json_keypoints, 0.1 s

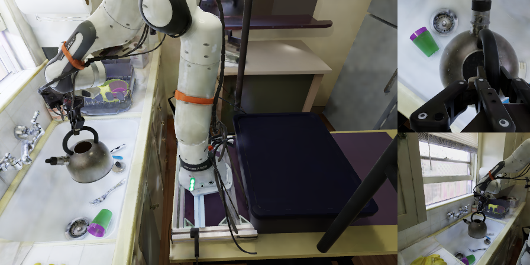R 477 -102 226, 22 21 -95, 65 -76 -1, 19. Camera -13 617 852, -1 -75 -67, -100 1 0
{"arm": {"points": [449.8, -127.0, 340.5, 464.0, -87.2, 226.5, 489.2, -116.6, 225.9]}}

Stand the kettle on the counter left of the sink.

{"arm": {"points": [429.0, -81.8, 377.0, 448.0, -48.1, 262.9, 461.6, -62.7, 262.6]}}
